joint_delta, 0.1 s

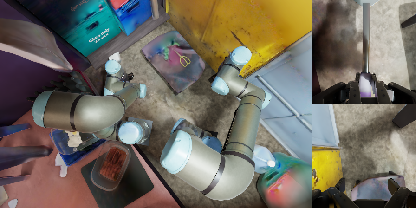R joints 68 -98 130 -123 -90 -61, 394 -220 425, 0 0 -100, -64 77 0, 85. L joints 92 -80 147 -157 -90 -214, 316 353 272, 0 0 -100, 60 -80 0, 25. Camera 86 10 1391, 10 10 -99, 17 -98 -9

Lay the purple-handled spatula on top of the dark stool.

R478476506515502481501 L475501498501500469485
